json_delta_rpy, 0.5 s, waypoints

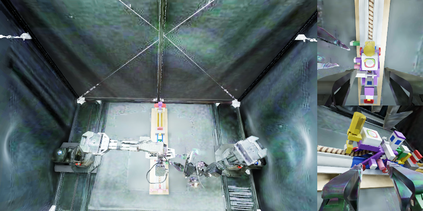R -20 -95 131, 31 92 -21, 87 -19 46, 38. L -10 -10 188, 1 -2 -100, -4 100 -2, 50. Camera -208 17 1216, 45 -1 -89, 2 -100 2

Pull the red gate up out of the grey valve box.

{"right": {"position": {"x": 1.4, "y": 0.8, "z": 1.0}, "rotation": {"roll": 0.0, "pitch": 1.4, "yaw": 0.0}, "grip": 0.86}, "left": {"position": {"x": 0.2, "y": 3.0, "z": 4.8}, "rotation": {"roll": -0.3, "pitch": 0.2, "yaw": -0.1}, "grip": 0.84}}
